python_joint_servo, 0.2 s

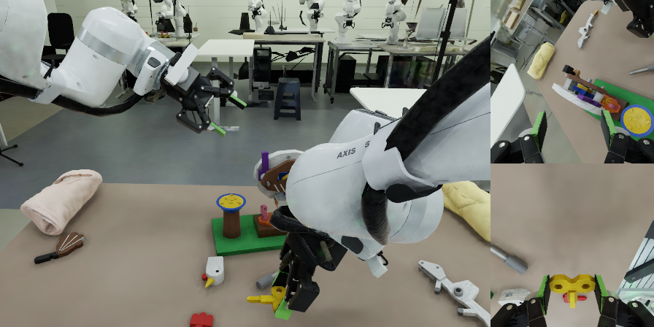R joints 5 -15 40 -147 40 140 103, 311 -46 67, -3 30 -95, -100 -7 1, 58. L joints -28 15 18 -93 -64 99 153, 582 56 294, -16 -83 -53, -59 51 -63, 70. Camera -112 2 541, 89 4 -45, 4 -100 0
right.servo_j([0.085, -0.268, 0.697, -2.559, 0.696, 2.437, 1.800])
right.gripper.move(0.058)
left.servo_j([-0.490, 0.256, 0.308, -1.618, -1.111, 1.736, 2.666])
left.gripper.move(0.070)

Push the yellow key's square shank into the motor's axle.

right.servo_j([0.077, -0.302, 0.632, -2.566, 0.833, 2.418, 1.855])
right.gripper.move(0.017)
